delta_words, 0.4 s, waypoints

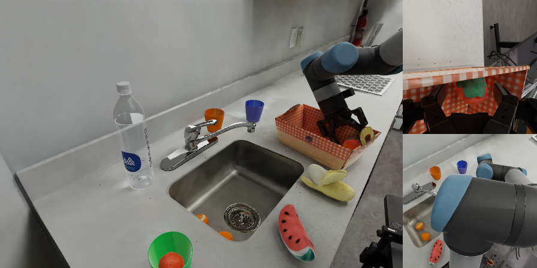R 473 406 633, 38 77 -50, 53 -63 -57, 70. Camera 457, -1 51 86, 100 1 0

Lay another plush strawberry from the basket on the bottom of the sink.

R right 5 down 5 near 5 tipaway 0 close 4
